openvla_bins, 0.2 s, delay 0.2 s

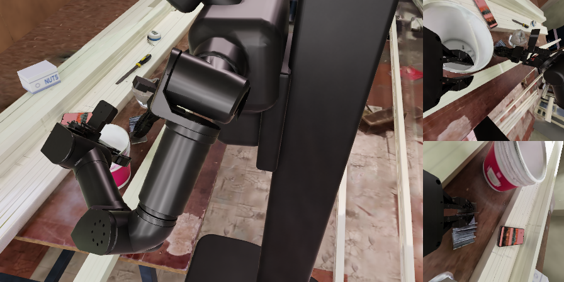R -270 -29 1420, -61 71 36, -30 -62 72, 12. L -270 51 1172, 33 21 92, 80 45 -39, 31. Camera 930, 0 -76 -66

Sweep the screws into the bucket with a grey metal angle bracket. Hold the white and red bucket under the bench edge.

141 114 121 127 129 127 127 121 124 108 128 128 128 198
